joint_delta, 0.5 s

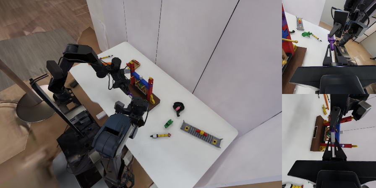R joints 26 99 -22 -53 31 -83, 294 -95 202, 49 80 -35, 46 10 88, 10. L joints -34 128 -54 -60 -63 -13, 293 -46 194, -15 -98 -13, -90 8 44, 12. Camera 30 -471 900, 37 43 -82, 76 -65 0

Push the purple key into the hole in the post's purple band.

R502500500501499500490 L512493510504487507511
